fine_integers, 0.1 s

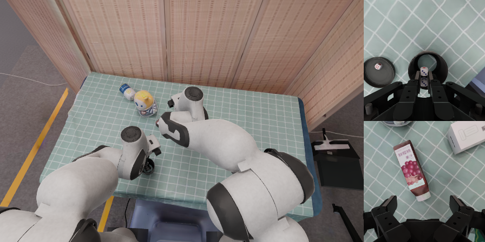R 541 15 138, 13 16 -98, 49 -87 -8, 85. L 348 173 94, 0 0 -100, -84 -55 0, 12. Camera 63 7 1041, 48 -1 -88, 3 -100 2
54149,1495,13755,-29119,-7591,-2457,8493,34764,17288,9439,-27628,14922,29,1164

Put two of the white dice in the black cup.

54149,1508,13757,-29112,-7588,-2459,8500,34337,16706,8769,-27663,14892,-14,0
